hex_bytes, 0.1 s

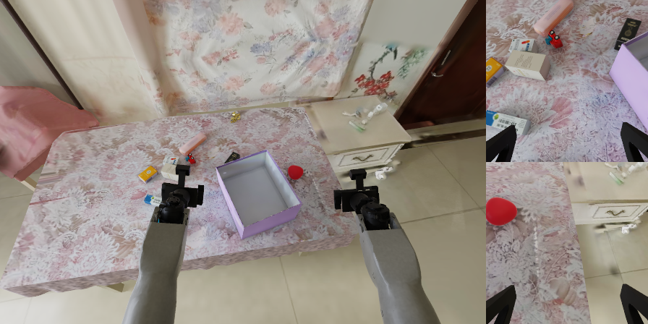R 364 739 423, 10 64 77, 99 -16 0, 89. L -214 736 441, -6 64 77, 99 13 -4, 89. Base. Camera 936, -1 80 60, 100 2 0

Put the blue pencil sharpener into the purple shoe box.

8008008008008008000248008008008008008000318397E1800
